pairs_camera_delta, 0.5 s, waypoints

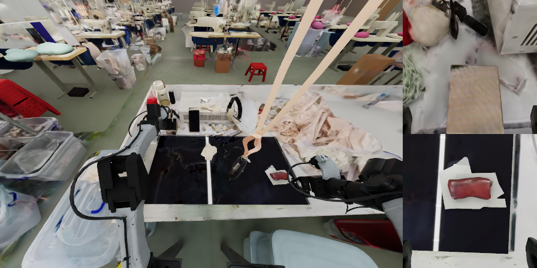R 415 188 444, -1 20 98, 100 -8 3, 98. L -216 -70 719, 3 -16 99, 100 5 -3, 98. Camera 629, 1 -63 -78

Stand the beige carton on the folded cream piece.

R: position x=+0 y=+0 z=+0 grip=+1 | L: position x=+5 y=+25 z=+77 rotation rx=-4.8 ry=+0.6 rz=+0.4 grip=+1
